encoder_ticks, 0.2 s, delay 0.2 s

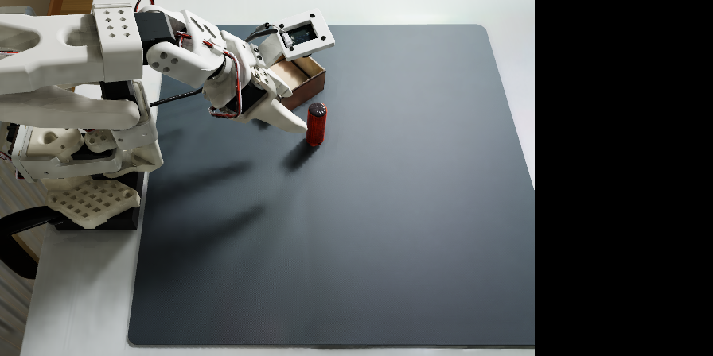R joints -18 -64 78 35 -87, 172 47 74, 66 22 -72, -31 95 1, 37. Camera 149 -280 476, 0 52 -85, 100 -1 0
1846,1315,2933,2443,1054,37

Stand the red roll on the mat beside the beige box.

1841,1320,2880,2501,1053,38
